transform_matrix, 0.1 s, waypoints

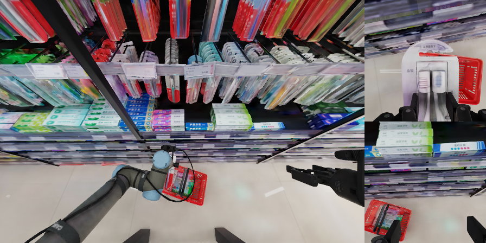R 373 -411 1066, 49 0 -87, 1 -100 1, 87. L 477 87 686, 17 -2 -99, -16 -99 -1, 40. Camera 289 4 1507, 54 -1 -84, -1 -100 0
right matrix: 0.872 0.014 0.489 0.373 0.017 -1.000 -0.003 -0.411 0.489 0.011 -0.872 1.066; gripper: 0.087
left matrix: 0.973 -0.156 0.170 0.477 -0.154 -0.988 -0.021 0.087 0.171 -0.005 -0.985 0.686; gripper: 0.040

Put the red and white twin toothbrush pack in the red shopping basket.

left matrix: 0.979 -0.167 0.119 0.473 -0.166 -0.986 -0.019 0.079 0.121 -0.001 -0.993 0.578; gripper: 0.000
